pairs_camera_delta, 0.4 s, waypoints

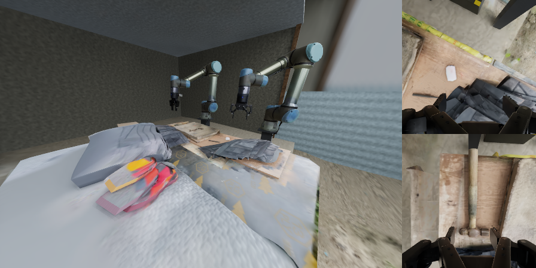R -280 -253 1206, -7 96 28, 75 24 -62, 60. L 280 -110 837, -6 96 26, 95 14 -29, 88. Camera 358, 1 -94 -35

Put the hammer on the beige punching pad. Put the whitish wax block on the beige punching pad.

R: position x=-24 y=+99 z=+4 rotation rx=+3.5 ry=+1.2 rz=-2.9 grip=-1 | L: position x=-55 y=+90 z=+59 rotation rx=+5.0 ry=-3.1 rz=-4.0
